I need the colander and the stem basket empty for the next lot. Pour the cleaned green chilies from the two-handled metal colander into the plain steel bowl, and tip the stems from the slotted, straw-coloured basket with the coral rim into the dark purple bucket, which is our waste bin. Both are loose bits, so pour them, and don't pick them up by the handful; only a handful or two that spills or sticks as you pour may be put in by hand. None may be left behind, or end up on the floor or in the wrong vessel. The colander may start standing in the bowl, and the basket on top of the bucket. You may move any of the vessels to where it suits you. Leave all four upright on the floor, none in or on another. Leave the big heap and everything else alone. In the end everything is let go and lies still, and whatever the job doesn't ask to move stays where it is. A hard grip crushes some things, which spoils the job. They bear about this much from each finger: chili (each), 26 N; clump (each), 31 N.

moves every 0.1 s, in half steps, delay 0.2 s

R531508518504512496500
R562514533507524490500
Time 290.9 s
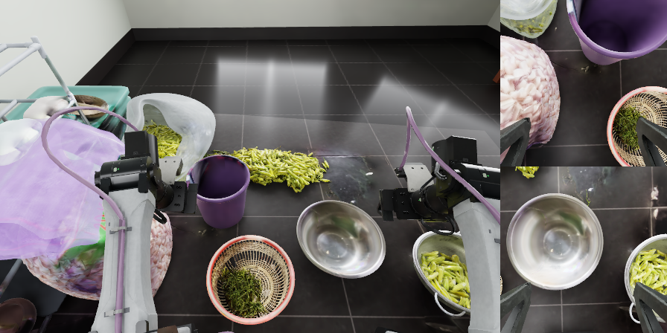C545 R588631342503589545600499496090 L451630348503588547600498497090

R605536552509542486488
R633552563507554482488
R643568566507564480485
R643572566509568478491
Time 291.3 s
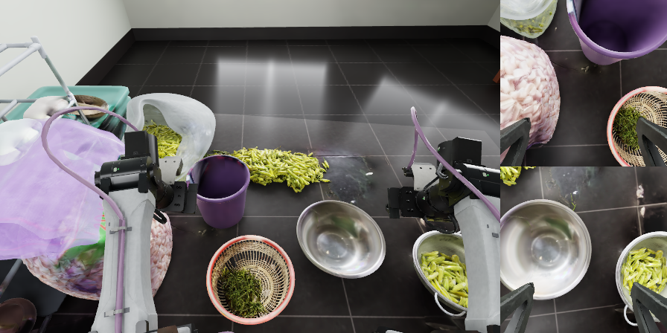C545 R597635345511589544599496484082 L451630348503588547600498497090

R633576557511572479486
R627578551513574479490
R612584544511574479486
R598590537511574479491
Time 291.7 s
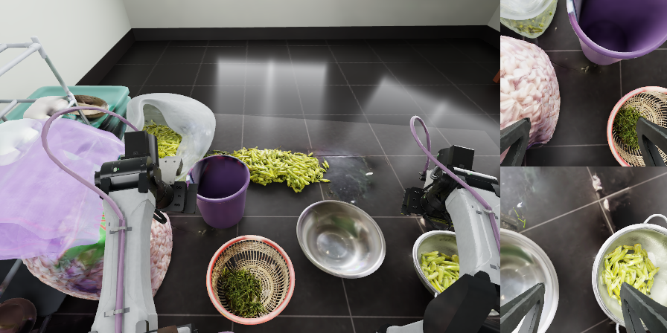C545 R617650353531588535588487454063 L451630348503588547600498497090

R577588528507566480489
R561584519505560480493
R539564512503544484493
R522548509501530488500
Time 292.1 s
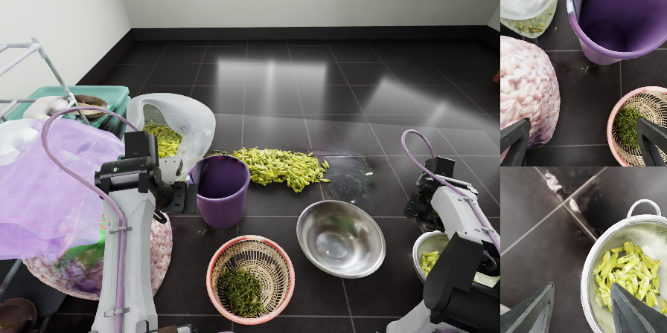C545 R629667357546586520568480429048 L451630348503588547600498497090

R512524507502518492500
R510510505502510494500
R508504500502508494500
R506504500500506496500
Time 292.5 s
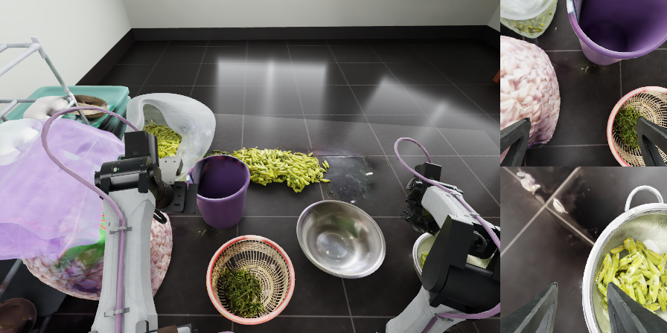C545 R632674358552585513557478421043 L451630348503588547600498497090

R504506498500504496500
R504506498
R502506498
hold
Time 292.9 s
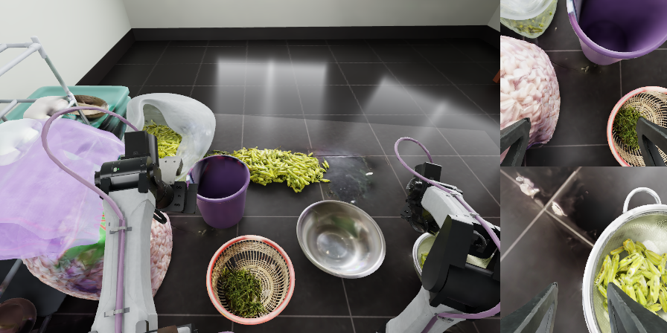C545 R633674358553584513555478420043 L451630348503588547600498497090

hold
hold
hold
hold
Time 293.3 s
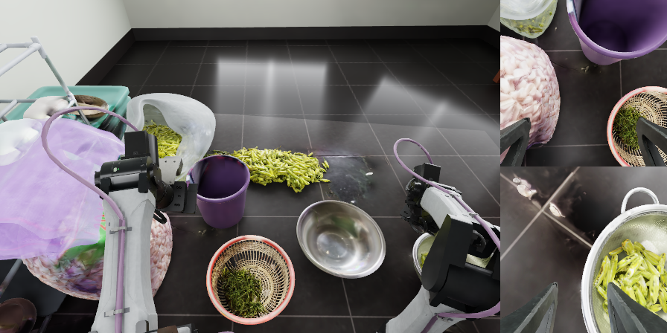C545 R633675358554583513554477419043 L451630348503588547600498497090

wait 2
R508508504502500500500
R516514507504498498500
R518534503
R518546497
R516552493
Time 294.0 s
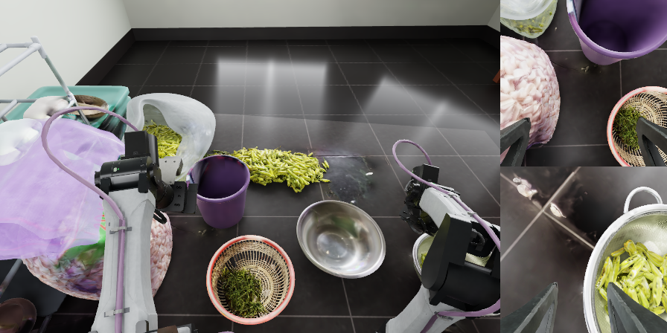C545 R633677358554583514554478419043 L451630348503588547600498497090

R516548495
R514536499504498500500
R512528503
R510520505
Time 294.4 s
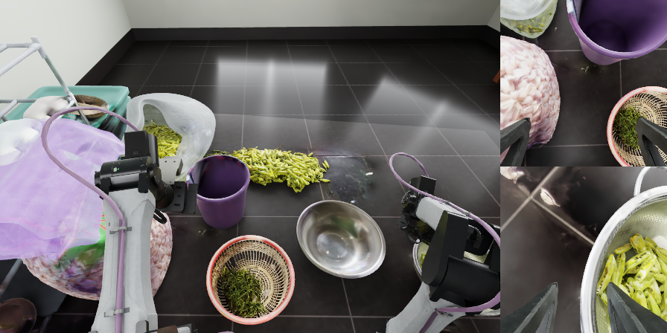C545 R634686356554583512554476419043 L451630348503588547600498497090

R508520500502498502500
R506516500
R506516498
R504510498
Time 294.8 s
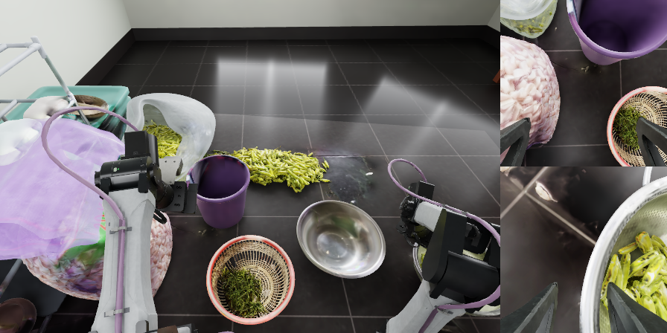C545 R635690355555583512554476419043 L451630348503588547600498497090

R504506498
R504502502
hold
hold
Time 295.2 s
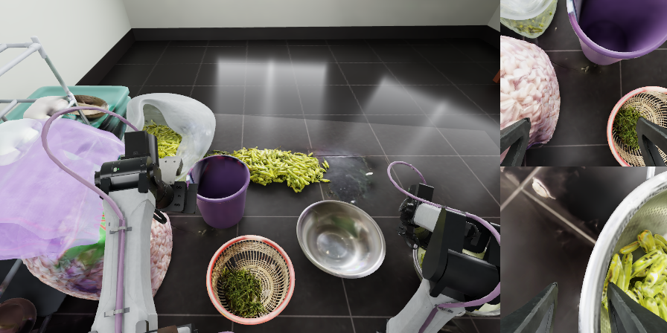C545 R636691355555583512553476419043 L451630348503588547600498497090

hold
hold
R500502500500498502460
R498500502500498502460
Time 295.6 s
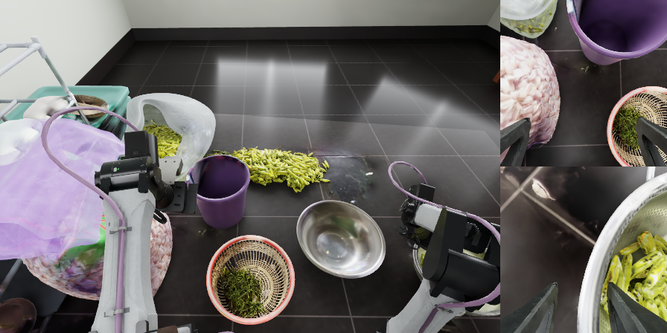C545 R636691355555583513554477419043 L451630348503588547600498497090

R498500502500500502480
R496500504500498502487
R496500504500500502487
R498500504500500502487
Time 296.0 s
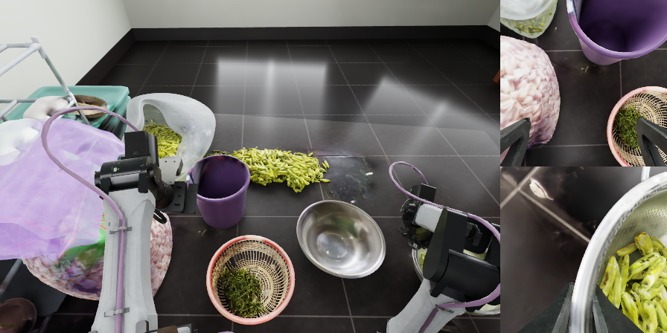C545 R636691354555583512554476419014 L451630348503588547600498497090

R500472506502500500490
R502444508504500500490
R500422504502500500490
R498404500500498498490
R502410500
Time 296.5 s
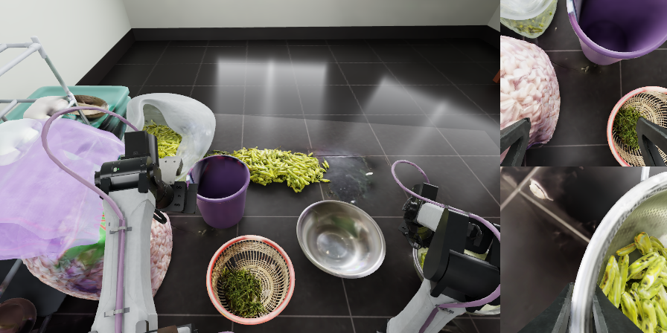C545 R636690354553584512554477419014 L451630348503588547600498497090

R504422500504500492490
R510438503505502488490
R512444503507502486490
R512444505507502486490
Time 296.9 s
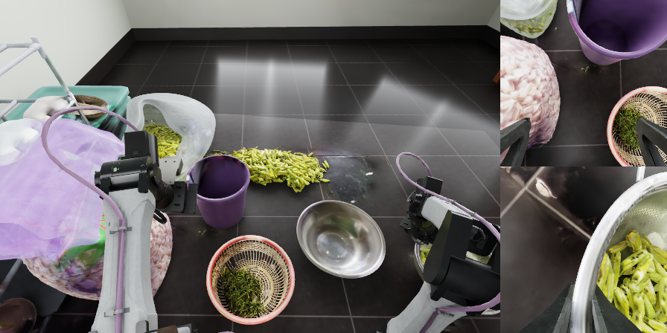C545 R635686354549587510556478420013 L451630348503588547600498497090

R514446505507502486490
R514448505507502486490
R518452505505502484490
R522460503503502484490
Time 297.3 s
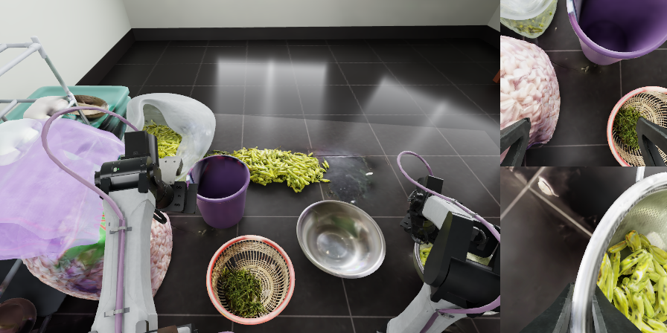C545 R634684354547587511556480420013 L451630348503588547600498497090

R520472501501502484490
R518488495497502488490
R516496493495502490490
R512498495496502492490
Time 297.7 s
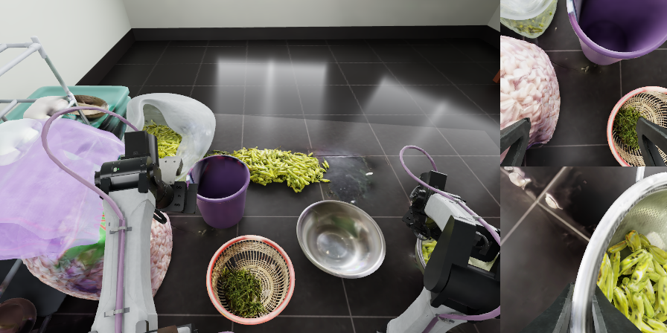C545 R634679355550586514556481419013 L451630348503588547600498497090

R510500497498500494490
R506500500
R504502500
R502504500
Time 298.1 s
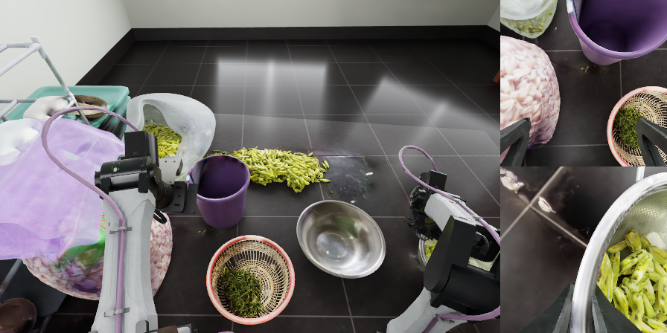C545 R636678355553584512554478419013 L451630348503588547600498497090

R500506498
R498506496
R498506496
R498506496
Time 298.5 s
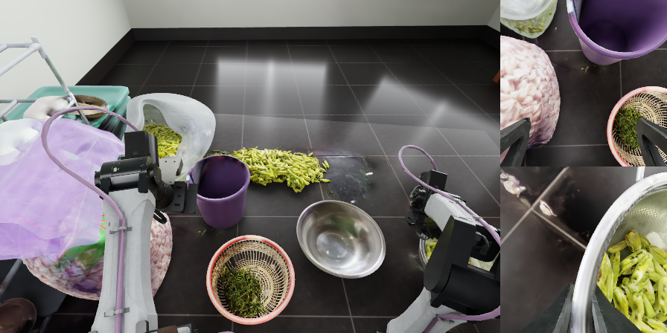C545 R636678355554583513554478419013 L451630348503588547600498497090

R498506496
R496506496
R498504498
hold
hold
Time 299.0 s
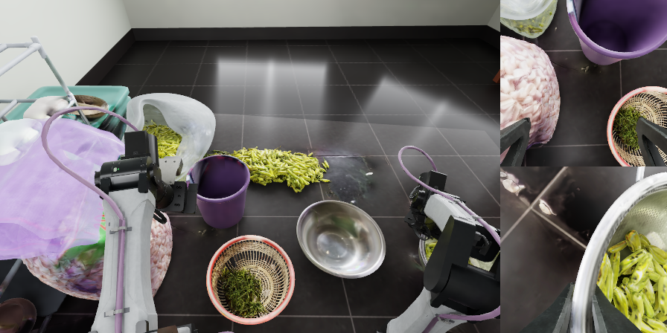C545 R636679355554583513554477419013 L451630348503588547600498497090

hold
R480486499500502506490
R460472498499506512490
R433442508503508516490
R414410525511508517490
R404392539519508517490
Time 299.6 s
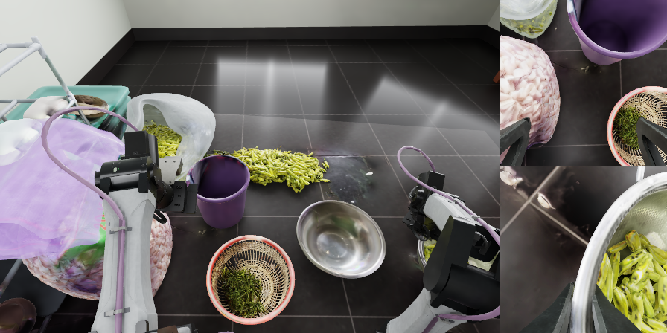C545 R634678354552585511554477419013 L451630348503588547600498497090

R400392541521508519490
R396408534519508523490
R390422530517508527490
R384432530516508529490
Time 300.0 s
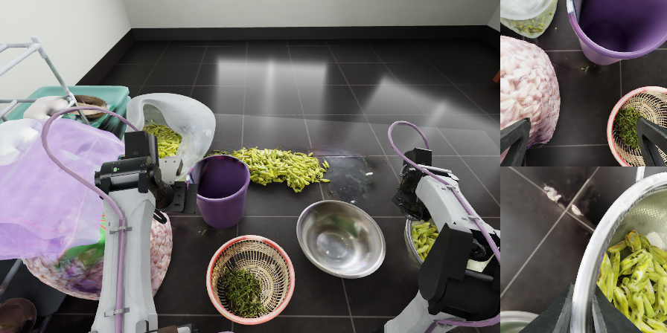C545 R622661363550584520555487417013 L451630348503588547600498497090

R380436533516508531490
R376444539518508533490
R375456543518508535490
R371474549518506537490
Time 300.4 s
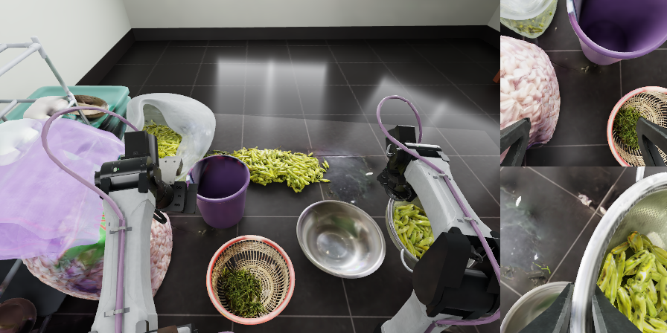C545 R606646371545584531554502416013 L451630348503588547600498497090

R367482553518506539490
R362482561524504541490
R358480566530504544490
R354472568539504548490
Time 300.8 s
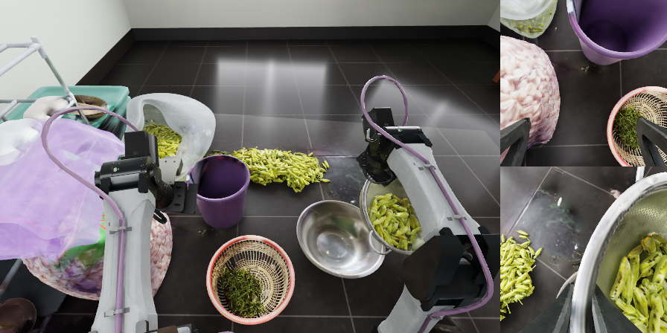C545 R588636379538582543553519417013 L451630348503588547600498497090

R350462576549502553490
R354452574561500559490
R358442570571496564490
R394440540572494566490
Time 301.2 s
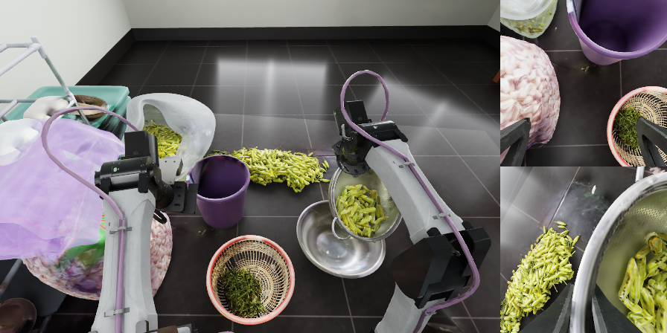C545 R570631387528577557548540422013 L451630348503588547600498497090

R425420514576492566490
R458404496577492564490
R476394493577490560490
R482394495573490556490
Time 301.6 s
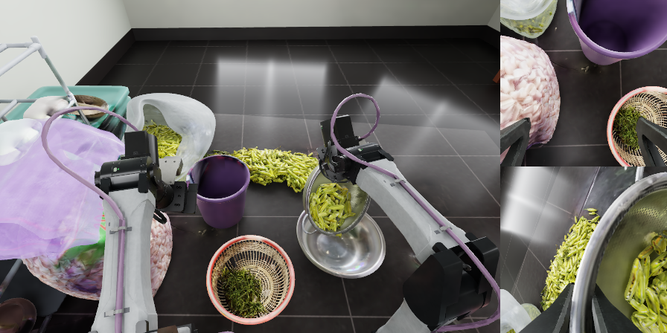C545 R559633388516566574539564434013 L451630348503588547600498497090

R484402499569488554490
R478404499567484552490
R476404497567482552490
R476400491569480550490
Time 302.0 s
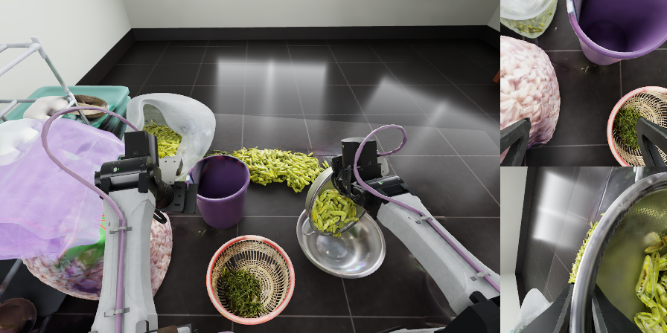C545 R564631380512552585528580447013 L451630348503588547600498497090

R477392489571478550490
R477390485575478550490
R479386481577476548490
R479384477577476548490
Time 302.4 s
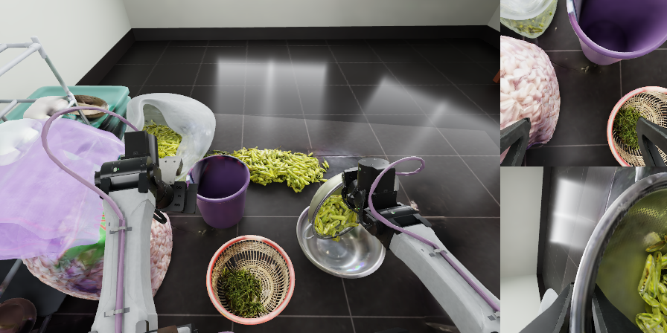C545 R569633374510541591519589458013 L451630348503588547600498497090

R479378473578474546490
R478368471582472547490
R476362469586472545490
R476360465588470543490
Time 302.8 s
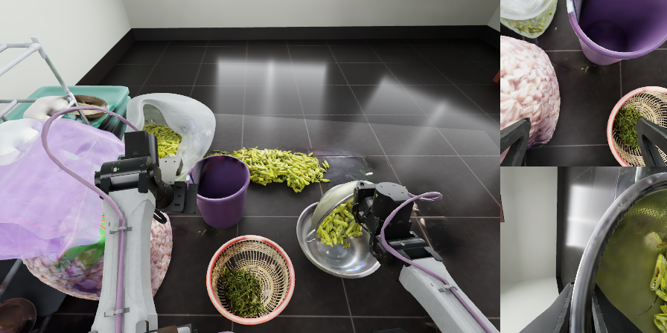C545 R574635366510529595509595470013 L451630348503588547600498497090

R476358461588470541490
R476356457588468539490
R475352453590468537490
R475350449592466535490
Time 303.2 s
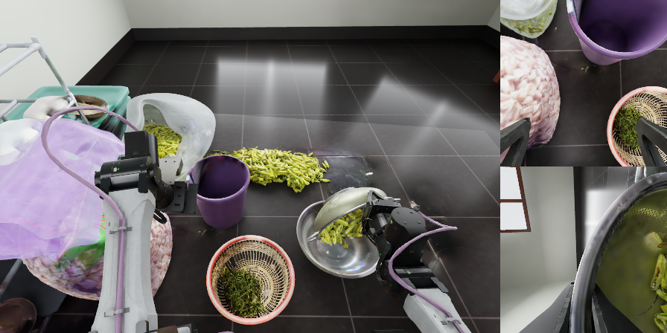C545 R580636359512515598498599485013 L451630348503588547600498497090

R473354444592466533490
R471364442589464529490
R469378440585464525490
R467400450571464520490
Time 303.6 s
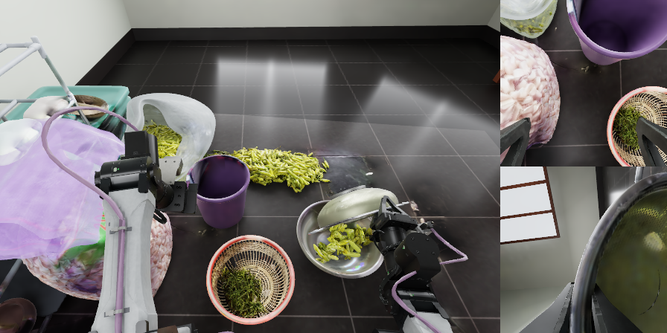C545 R585633352516494599486599508013 L451630348503588547600498497090

R464420458559466513490
R456424470548464509490
R449422477542464504490
R445416481540462502490
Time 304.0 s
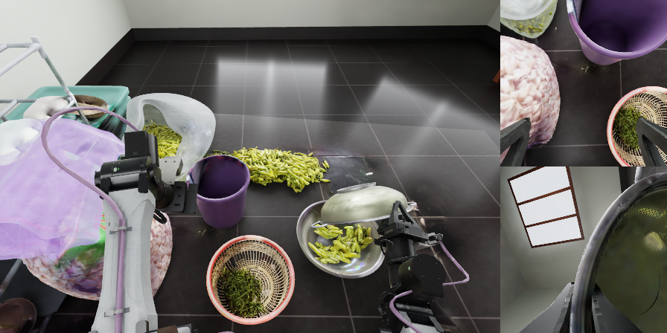C545 R589631347520479596479595525013 L451630348503588547600498497090

R445416483540464500490
R447420483538464500490
R447424483536464500490
R451430485532466500490
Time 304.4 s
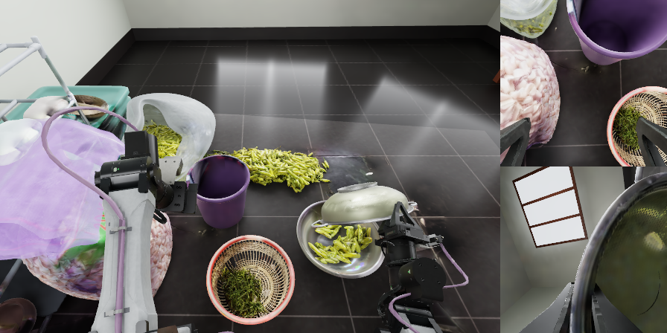C545 R589630347519476595478593528013 L451630348503588547600498497090

R455438485528470498490
R461446486524476497490
R469452486522482495490
R477458489518486495490
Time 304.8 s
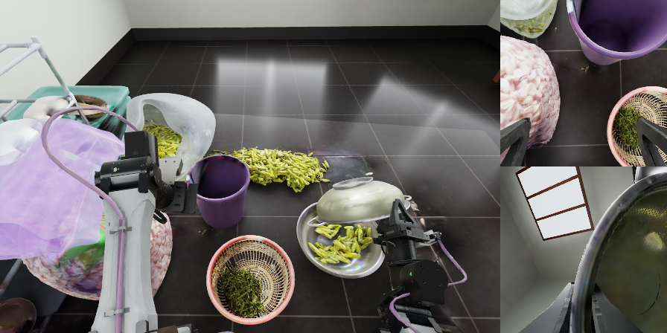C545 R586626346512470595473591532013 L451630348503588547600498497090

R487466489514492495490
R490476493510496495490
R496486496506500496490
R502492498
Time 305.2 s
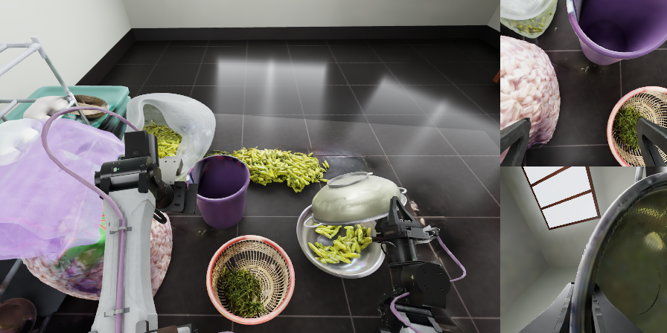C545 R583622345505464593472589536013 L451630348503588547600498497090

R506498500
R506502502
R504502502
R504502502
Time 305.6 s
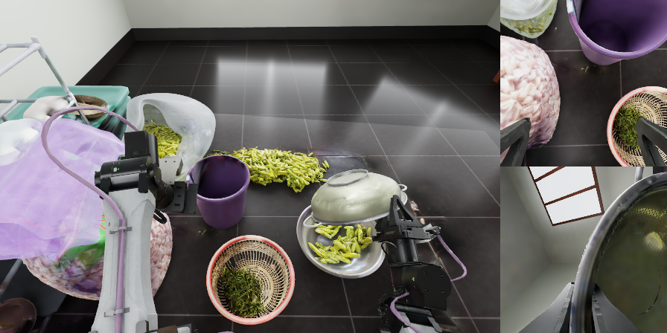C545 R582621345503461592472588538013 L451630348503588547600498497090

R504502502
R504502502
R504502502
R504502502
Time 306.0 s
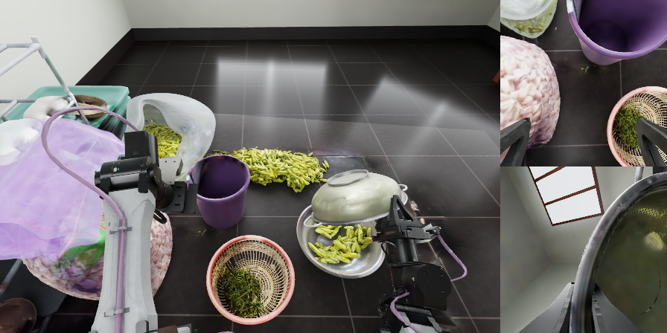C545 R582621345504461592473588538013 L451630348503588547600498497090

hold
hold
hold
hold
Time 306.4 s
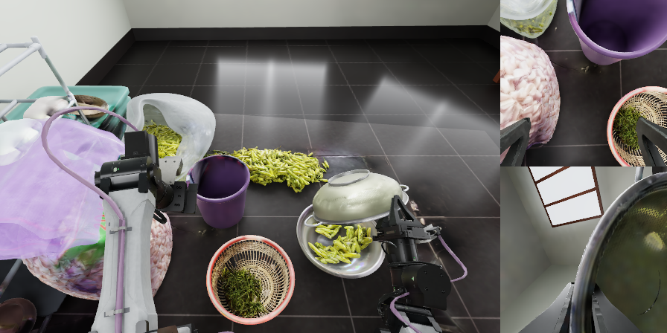C545 R583621345505461592473588538013 L451630348503588547600498497090

R493512524482502493490
R487522547467506484490
R472526579449504473490
R461530596436500464490
R464534602426496458490
R473542599418494453490
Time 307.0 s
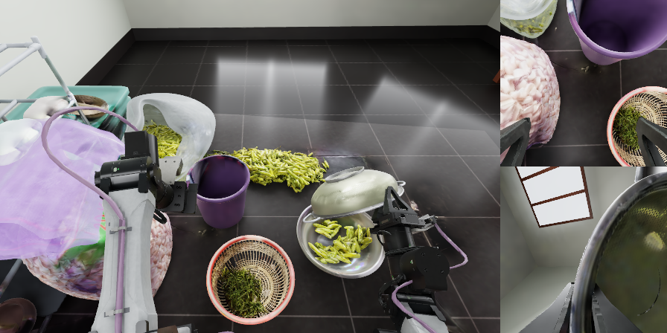C545 R580619352503473596480594527013 L451630348503588547600498497090

R491544584419494451490
R500548572417492449490
R519558557417490449490
R534568546415490449490
